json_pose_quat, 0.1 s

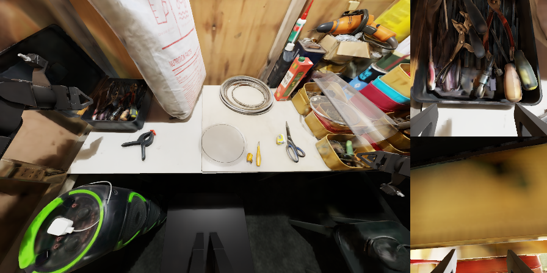R 372 -642 79, 63 -5 -77, 18 98 8, 43. L 544 458 219, 67 0 -74, 1 -100 0, 67. Base. Camera 220 26 512, 51 -3 -86, -2 -100 2
{"right": {"position": [0.372, -0.642, 0.079], "rotation": [0.338, 0.102, 0.936, 0.009], "gripper": 0.043}, "left": {"position": [0.544, 0.458, 0.219], "rotation": [0.001, -0.934, -0.002, -0.358], "gripper": 0.067}, "base": [0.000, 0.000, 0.000]}

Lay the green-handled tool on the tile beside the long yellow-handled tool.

{"right": {"position": [0.378, -0.642, 0.076], "rotation": [0.338, 0.103, 0.935, 0.010], "gripper": 0.044}, "left": {"rotation": [0.002, -0.934, -0.001, -0.358], "gripper": 0.068}}
